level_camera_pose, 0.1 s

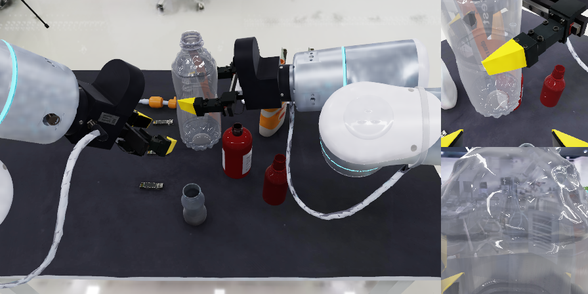R -62 403 498, -96 22 17, 18 1 98, 72. L -118 414 400, 48 74 47, 68 1 -73, 65. Camera 689, -2 75 67, 100 2 0
R484601375404522517518501598072 L471604350548574547568501427065

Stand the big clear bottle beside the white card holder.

R484601375404522517518501598031 L468585358562565545559499419064
